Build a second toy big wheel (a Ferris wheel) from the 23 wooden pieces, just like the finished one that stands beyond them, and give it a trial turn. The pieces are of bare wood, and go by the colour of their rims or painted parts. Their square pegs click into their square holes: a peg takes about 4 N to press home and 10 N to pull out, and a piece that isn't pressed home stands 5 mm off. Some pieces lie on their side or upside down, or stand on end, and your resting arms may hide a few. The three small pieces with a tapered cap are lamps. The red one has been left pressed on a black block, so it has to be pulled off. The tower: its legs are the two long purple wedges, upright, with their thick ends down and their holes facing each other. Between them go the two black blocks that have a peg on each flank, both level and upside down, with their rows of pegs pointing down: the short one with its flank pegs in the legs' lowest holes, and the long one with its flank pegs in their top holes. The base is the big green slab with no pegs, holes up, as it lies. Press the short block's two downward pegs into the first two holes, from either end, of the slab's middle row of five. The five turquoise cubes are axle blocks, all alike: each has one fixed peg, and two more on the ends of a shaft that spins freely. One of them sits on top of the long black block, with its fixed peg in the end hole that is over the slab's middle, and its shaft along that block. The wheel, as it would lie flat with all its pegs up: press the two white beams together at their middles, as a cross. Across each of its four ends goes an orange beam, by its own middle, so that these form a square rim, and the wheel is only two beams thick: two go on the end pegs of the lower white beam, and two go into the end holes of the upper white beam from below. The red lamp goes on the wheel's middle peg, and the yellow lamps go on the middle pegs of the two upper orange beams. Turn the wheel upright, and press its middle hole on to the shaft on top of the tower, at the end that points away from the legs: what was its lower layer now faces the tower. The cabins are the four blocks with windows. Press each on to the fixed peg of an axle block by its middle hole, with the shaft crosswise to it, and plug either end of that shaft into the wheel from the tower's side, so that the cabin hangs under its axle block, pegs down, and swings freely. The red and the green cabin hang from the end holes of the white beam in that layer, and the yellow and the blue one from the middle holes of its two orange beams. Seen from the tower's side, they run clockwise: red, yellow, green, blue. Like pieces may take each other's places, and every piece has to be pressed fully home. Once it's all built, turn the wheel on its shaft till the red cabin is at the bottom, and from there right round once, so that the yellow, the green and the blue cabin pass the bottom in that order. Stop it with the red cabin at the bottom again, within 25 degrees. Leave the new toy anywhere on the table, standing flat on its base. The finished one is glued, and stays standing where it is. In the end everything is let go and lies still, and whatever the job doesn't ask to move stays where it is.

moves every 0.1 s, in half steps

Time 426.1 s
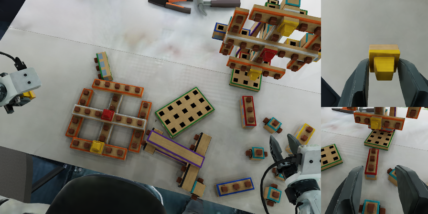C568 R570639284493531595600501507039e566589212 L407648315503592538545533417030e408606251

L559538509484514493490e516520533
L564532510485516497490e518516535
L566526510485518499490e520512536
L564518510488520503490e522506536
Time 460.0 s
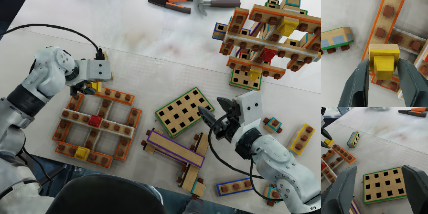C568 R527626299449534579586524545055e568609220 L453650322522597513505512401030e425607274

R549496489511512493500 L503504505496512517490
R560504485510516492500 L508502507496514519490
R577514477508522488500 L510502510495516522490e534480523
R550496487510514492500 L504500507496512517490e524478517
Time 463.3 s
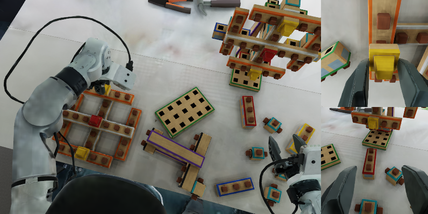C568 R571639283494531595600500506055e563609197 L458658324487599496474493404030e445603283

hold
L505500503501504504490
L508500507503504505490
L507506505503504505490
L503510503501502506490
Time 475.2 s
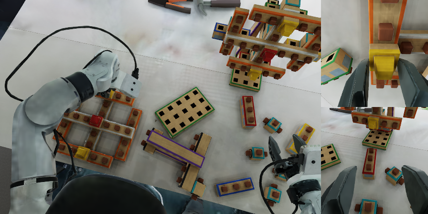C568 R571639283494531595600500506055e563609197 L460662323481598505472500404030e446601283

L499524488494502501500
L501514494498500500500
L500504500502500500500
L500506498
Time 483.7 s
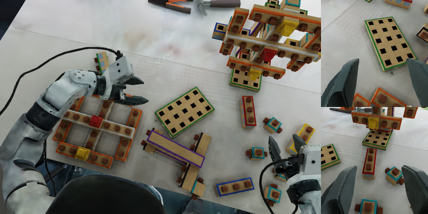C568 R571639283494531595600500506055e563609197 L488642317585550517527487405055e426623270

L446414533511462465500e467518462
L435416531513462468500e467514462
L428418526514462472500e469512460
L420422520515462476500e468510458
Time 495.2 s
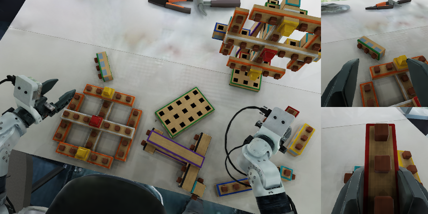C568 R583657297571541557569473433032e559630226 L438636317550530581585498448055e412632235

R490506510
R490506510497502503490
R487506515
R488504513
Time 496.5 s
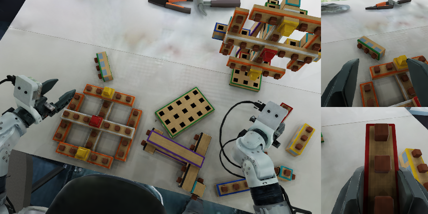C568 R580658300571544555569473433032e557632230 L438636317550530581585498448056e412632235

hold
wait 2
R500506500
R500510500
R502514500
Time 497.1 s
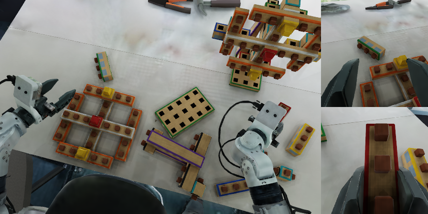C568 R579659301570544556570473433032e556632230 L438636317550530581585498448056e412632235

R506514499
R508512498
R510508498
R512506497
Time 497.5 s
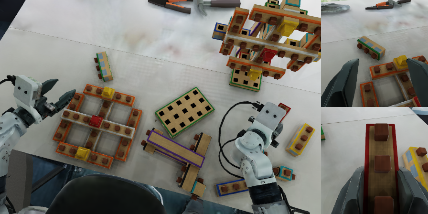C568 R580660301570544556570473433032e556632231 L438636317550530581585498448056e412632235

R514504497
R512504497
R512504497
R509504496499502513490
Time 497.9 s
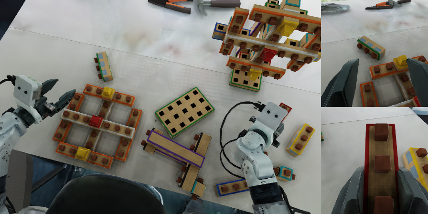C568 R581661301570544556570474433032e557632230 L438636317550530581585498448056e412632235

R509506496498502527490
R507506496497502540490
R505506497497502542490
R505508497497502544490
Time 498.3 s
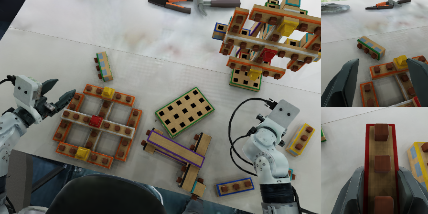C568 R582660301560558555573489433032e558629231 L438636317550530581585498448056e412632235

R505508495497502544490
R503508495496500530490
R499508494497500515490
R499508494497500505490
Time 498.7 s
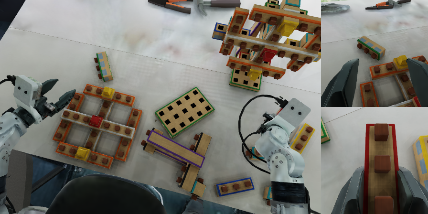C568 R582660301551566555574499432032e560627231 L438636317550530581585498448056e412632235

R499508494
R501508494
R499508494
R499508494
R501508496
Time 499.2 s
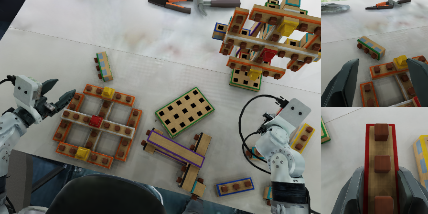C568 R582660301550567555574500432031e560627231 L438636317550530581585498448056e412632235

R501508496
R501508496
R500492498
R500476500
R500474500
R503470505503500497490
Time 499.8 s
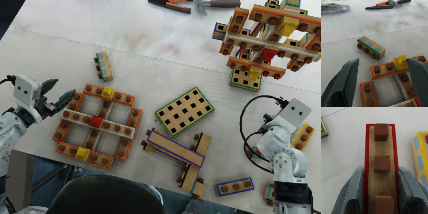C568 R582660300549570552574498433031e560626231 L438636317550530581585498448056e412632235

R497470513516500497490
R491472516522502497490
R482472520535502500490
R479472523541502499490
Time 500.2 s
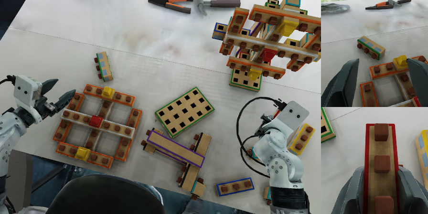C568 R579660300548565558574505433031e560628229 L438636317550530581585498448056e412632235

R484470522534502499490
R487464523532502497490
R488468521530502497490
R487472517530502497490
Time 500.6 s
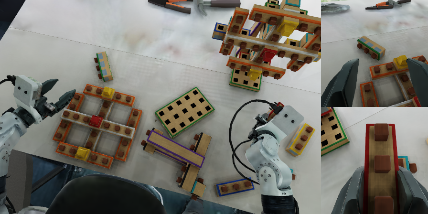C568 R576658302548557567573515434031e557632225 L438636317550530581585498448056e412632235

R491472516528502498490
R491476516526502496490
R489480515526500496490
R489484515524500497490
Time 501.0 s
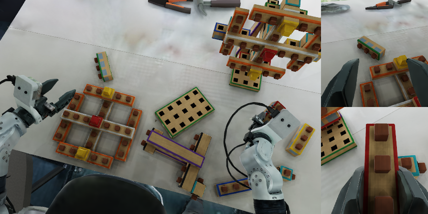C568 R573658303548549572573523435031e555635223 L438636317550530581585498448056e412632235

R494482511518500496490
R498478511512500497490
R502480508507500496490
R500482508508500498490
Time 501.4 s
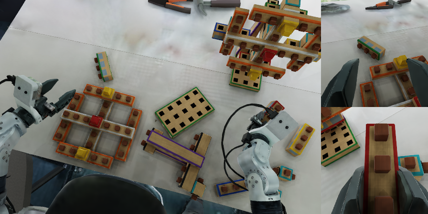C568 R573658304549547574573525436031e554636223 L438636317550530581585498448056e412632235

R500482508508500498490
R502482508507500496490
R501484506505500497490
R501488506
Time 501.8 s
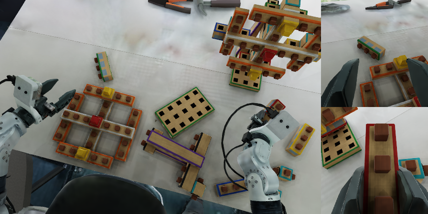C568 R573657304549545575573526437031e554636223 L438636317550530581585498448056e412632235

R499492504
R500496502
hold
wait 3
R516502490
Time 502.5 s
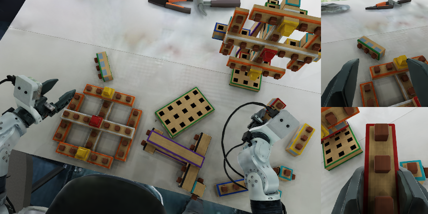C568 R573656305549544575573526437031e554636223 L438636317550530581585498448056e412632235

R529502481
R536504478
R531504483
R526506486501504504490
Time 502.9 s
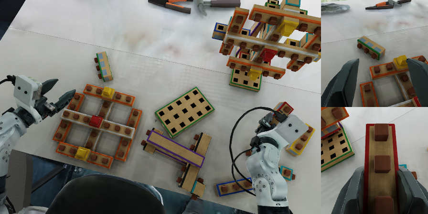C568 R578656302549543576574525437031e556635220 L438636317550530581585498448056e412632235

R522508487
R520508487
R520508487
R520508487
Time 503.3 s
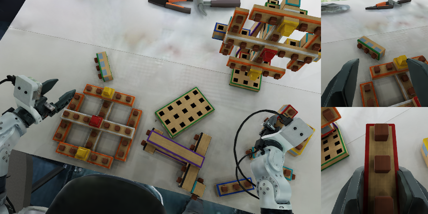C568 R581657300550543575573526437031e557634219 L438636317550530581585498448056e412632235

R518510488
R514508491
R511504493
R507504494
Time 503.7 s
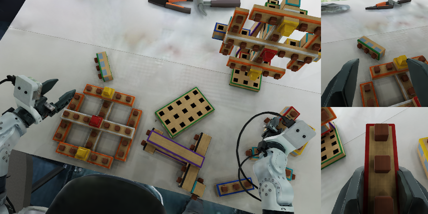C568 R582658299550543575573526437031e557634218 L438636317550530581585498448056e412632235

R507504494
R505504495
R505504495
R505502497
hold
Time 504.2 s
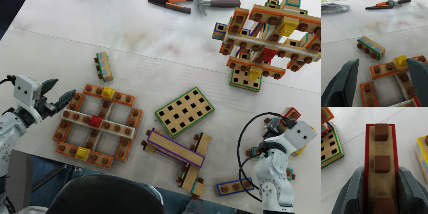C568 R583658299550544575573526436031e557634217 L438636317550530581585498448056e412632235

hold
hold
hold
R500506500
R500512500
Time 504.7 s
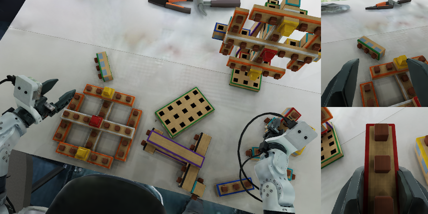C568 R583658299550544575572527436031e557634218 L438636317550530581585498448056e412632235

R498516500
R496518501
R497512505
R497508507
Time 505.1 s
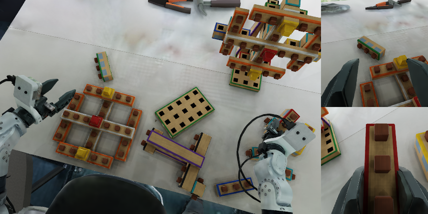C568 R583660299550544575572527436031e556635218 L438636317550530581585498448056e412632235

R496504511
R495504513
R494506511
R495506507
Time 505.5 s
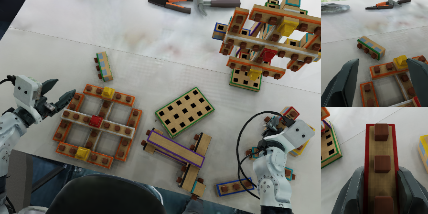C568 R583660301550543575572527436031e556634220 L438636317550530581585498448056e412632235

R495508505484498500490
R493508504469498499490
R492510502459498499490
R494510499457498499490
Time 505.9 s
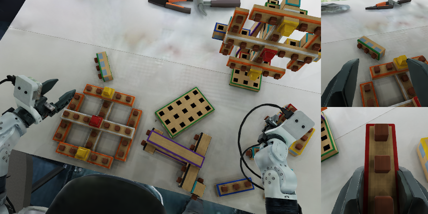C568 R583660302551554567573515433031e558631225 L438636317550530581585498448056e412632235

R494512499455500500490
R495512497455500500490
R496512493467500501490
R499512488482498500490
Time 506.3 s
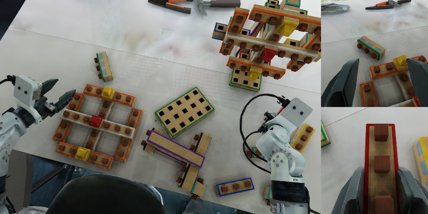C568 R583660302551567555573501431031e559627232 L438636317550530581585498448056e412632235

R498508492494498499490
R495508495
R493508497
R495506497
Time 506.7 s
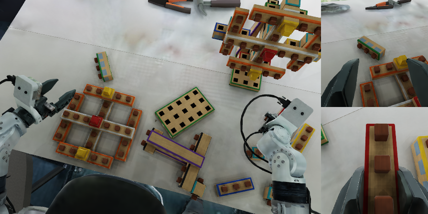C568 R583660301551567554573500431031e560627231 L438636317550530581585498448056e412632235

R495506497
R496506499
R496506499
R498506498
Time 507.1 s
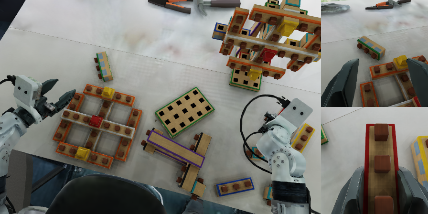C568 R583660301551567554573500431031e560627231 L438636317550530581585498448056e412632235

R498506498
R498490500
R500474500
R500472500
R505470503506502499490
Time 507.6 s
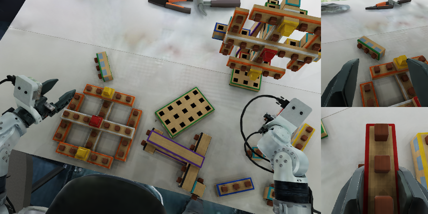C568 R582660300549570552574498433031e560626232 L438636317550530581585498448056e412632235

R501470512507502505490
R495472515507502513490
R489476515506504525490
R485478514505504532490
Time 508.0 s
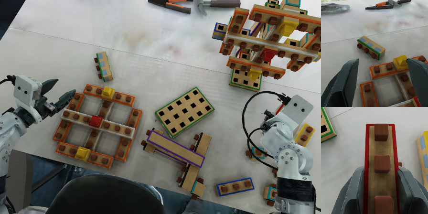C568 R579658302542574552574505433031e560625233 L438636317550530581585498448056e412632235

R490480512506504525490
R492482512505504521490
R492482512505504521490e490502521
R491480514505504523490e487504525
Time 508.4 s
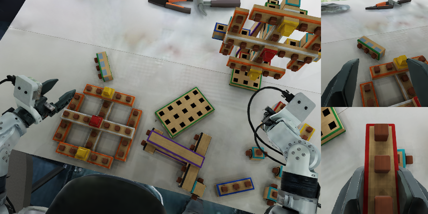C568 R576657303531580552572516432031e560624236 L438636317550530581585498448056e412632235

R494480511504504518490
R502484510503506514490
R494490511503504516490
R490492512505502515490
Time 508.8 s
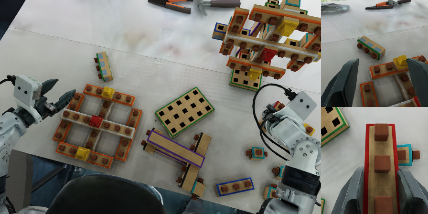C568 R575658303524583550569522431031e558624239 L438636317550530581585498448056e412632235

R496488511506502509490e489504515
R499486513507502505490e490506512
R506484509506502501490
R511482506505504497490
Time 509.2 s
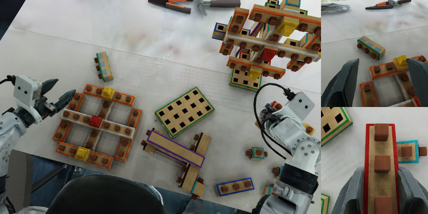C568 R573658303520584550568525431031e557625240 L438636317550530581585498448056e412632235

R508482508506502499490
R508482508506502499490
R506486507
R505492503
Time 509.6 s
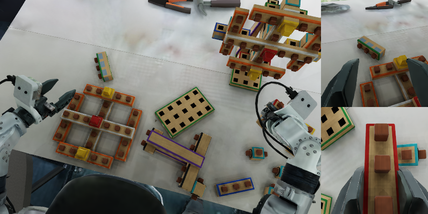C568 R574657304521583552568526432031e557625240 L438636317550530581585498448056e412632235

R503496503
R500496502
hold
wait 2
R518502496
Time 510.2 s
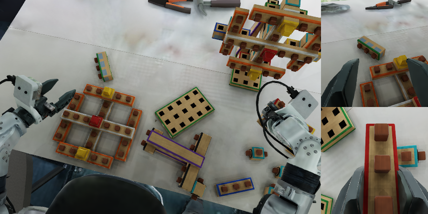C568 R575656305521582553568527431031e558624240 L438636317550530581585498448056e412632235

R532504495
R537508492
R529512492
R517508494
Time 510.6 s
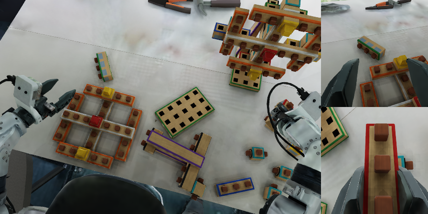C568 R580656304521582553568527431031e559622240 L438636317550530581585498448056e412632235

R513508495498498498490
R511510495
R515510495
R515510495
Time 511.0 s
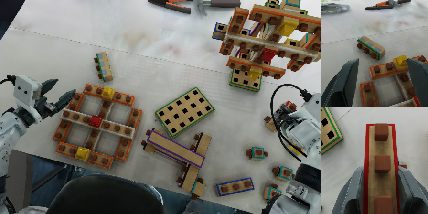C568 R583657303521582553568526432031e560620240 L438636317550530581585498448056e412632235

R515510495498498500490
R515510495
R509508496
R503508495
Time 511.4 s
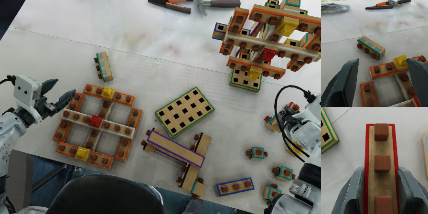C568 R585658303521582553569526432031e561618240 L438636317550530581585498448056e412632235

R501504496
hold
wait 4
R500508498
R500514500
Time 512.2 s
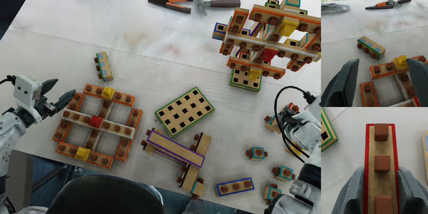C568 R585659302520583553569526432031e561619240 L438636317550530581585498448056e412632235

R500514500
R498514502
R492512502
R490508502
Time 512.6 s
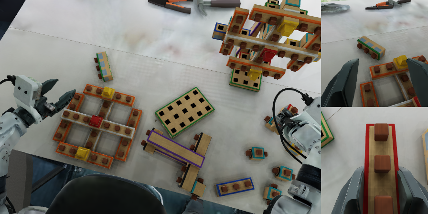C568 R585661302521583552569525432031e560619239 L438636317550530581585498448056e412632235

R486504503
R480504502
R482504502
R484506503
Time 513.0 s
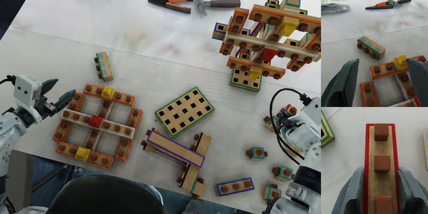C568 R584660302522582552569525432031e560621239 L438636317550530581585498448056e412632235

R488506503499498488490
R486506503500498473490
R486504503502498465490
R486504503502498463490
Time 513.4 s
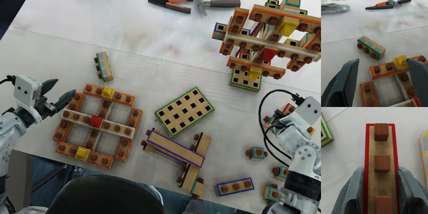C568 R584660302535577553572514432031e559625236 L438636317550530581585498448056e412632235

R488504501502498461490
R488504501499498459490
R492506502501498475490
R496506501500498490490
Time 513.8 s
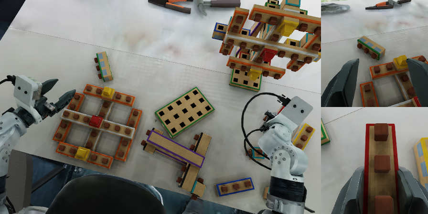C568 R583660302549568554574500433031e557629234 L438636317550530581585498448056e412632235

R498508498
R498508498
R498508498
R497508497
R498508498
R497508497
